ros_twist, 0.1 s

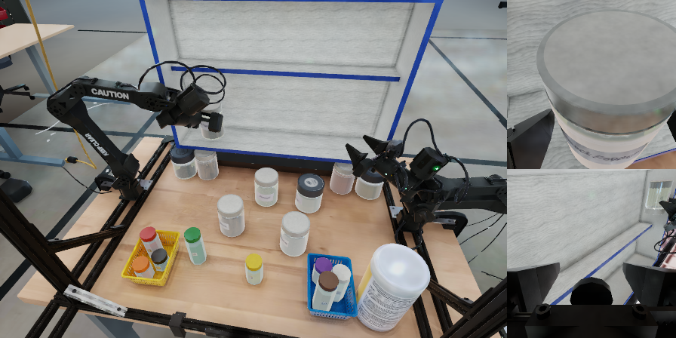R 107 -273 248, 68 70 21, -72 69 8, 80. L 173 204 252, 81 -23 -54, -26 -96 0, 78. Camera -604 -89 740, 74 14 -66, 16 -99 -2

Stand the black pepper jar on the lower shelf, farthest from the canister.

right_twist: {linear: {x: 0.000, y: 0.000, z: 0.000}, angular: {x: 0.00, y: 0.00, z: 0.00}}
right_gripper: {position: 0.080}
left_twist: {linear: {x: 0.040, y: 0.002, z: -0.035}, angular: {x: 0.00, y: 0.00, z: 0.00}}
left_gripper: {position: 0.057}
